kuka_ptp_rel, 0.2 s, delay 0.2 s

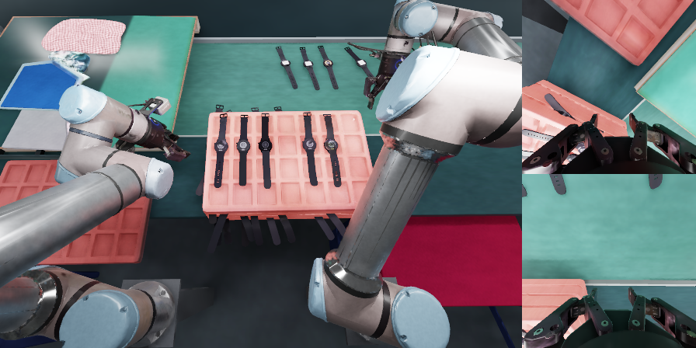R joints 71 -46 63 -79 -99 -196, 626 -425 80, -51 0 -86, 0 -100 0, 66. L joints 73 -90 135 -155 -104 37, 454 240 109, 23 -34 -91, 82 57 0, 66. Camera 73 1 759, 40 -1 -91, -1 -100 1

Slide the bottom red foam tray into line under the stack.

R: PTP_REL {A1 -0.55, A2 0.03, A3 -0.45, A4 0.32, A5 -0.24, A6 -0.50}
R: GRIP(87.6)
L: PTP_REL {A1 -0.15, A2 -1.16, A3 0.97, A4 -0.34, A5 0.59, A6 -1.61}
L: GRIP(87.6)
